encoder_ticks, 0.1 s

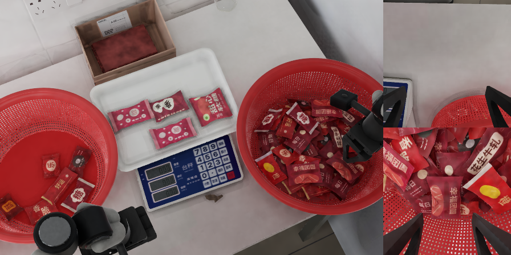R joints -74 73 -93 -93 81 51 -21, 290 -343 93, -6 25 -97, 26 -93 -26, 54. L joints -14 78 -18 -140 -30 -48 -83, 312 190 130, 1 2 -100, -2 100 2, 89. Camera 48 159 1181, 37 -17 -91, -42 -91 0
1210,2875,986,992,2966,2627,1807,54,1890,2934,1842,459,1712,1498,1099,89

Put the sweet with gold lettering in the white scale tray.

1222,2870,986,996,2968,2624,1805,55,1890,2934,1842,459,1712,1498,1099,89
